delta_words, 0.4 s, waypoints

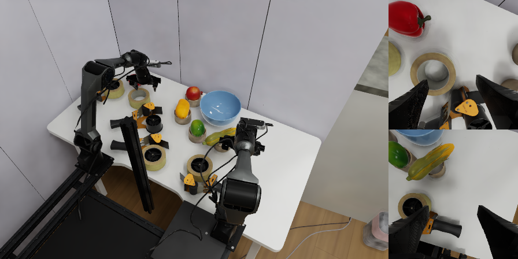R 182 949 681, 8 92 38, 97 2 -23, 89. L -234 1039 1114, 3 98 20, 99 0 -10, 87. Camera 1144, 0 77 63, 100 -1 0

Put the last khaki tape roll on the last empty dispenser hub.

R away 1 tipaway 0 open 1 L right 1 down 10 away 1 tipaway 0 close 39
